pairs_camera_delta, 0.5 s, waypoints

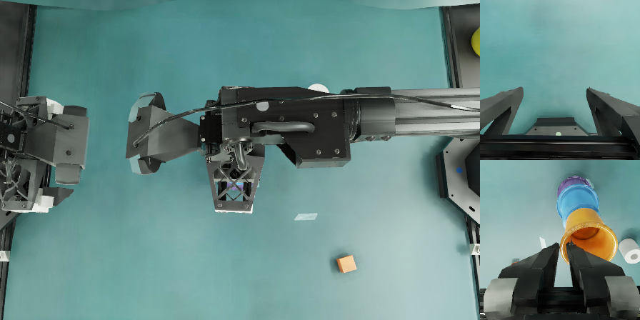R -4 3 589, 0 21 98, 4 -98 20, 6. L -254 9 633, 24 21 95, -2 98 -21, 65. Camera 790, 0 -21 -98

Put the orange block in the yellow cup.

R: position x=+0 y=-2 z=-8 rotation rx=-0.1 ry=+0.0 rz=+0.0 grip=+18 | L: position x=+0 y=+0 z=+0 rotation rx=+0.1 ry=+0.0 rz=+0.0 grip=+1
